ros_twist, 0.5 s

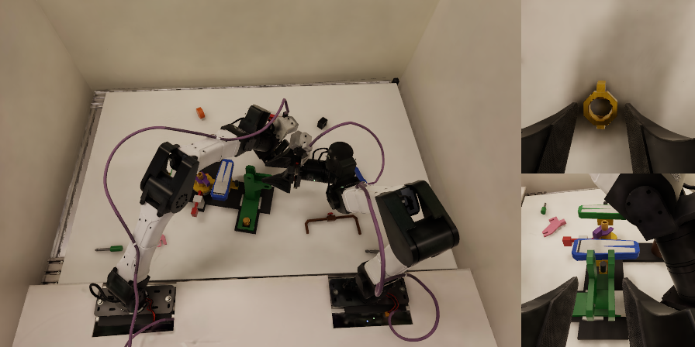R 288 -53 175, 21 98 -1, 98 -21 0, 46. L 450 -83 19, 33 -61 -72, -88 -47 -1, 49. Camera -169 -24 945, 51 -1 -86, -4 -100 -1

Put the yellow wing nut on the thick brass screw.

right_twist: {linear: {x: 0.000, y: 0.000, z: 0.000}, angular: {x: 0.00, y: 0.00, z: 0.00}}
right_gripper: {position: 0.045}
left_twist: {linear: {x: 0.000, y: -0.001, z: 0.000}, angular: {x: 0.00, y: 0.00, z: 0.00}}
left_gripper: {position: 0.049}
